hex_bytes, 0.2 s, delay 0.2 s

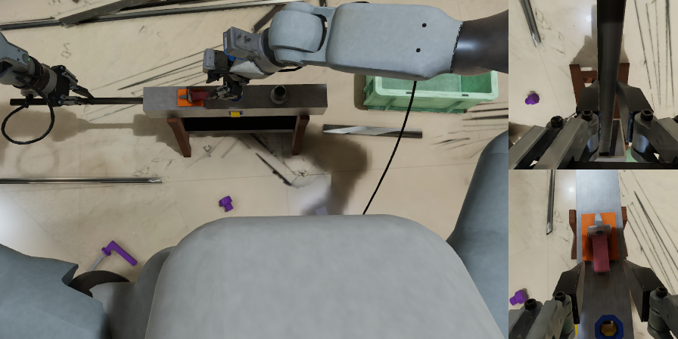R -102 861 324, -58 81 -2, -2 0 100, 36. L -394 920 318, 33 94 1, -1 -1 100, 14. Camera 1196, 0 99 16, 100 0 0

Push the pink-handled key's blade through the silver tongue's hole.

7F68027F27FA7FC7F8A4991F74DA958217FA808FFF
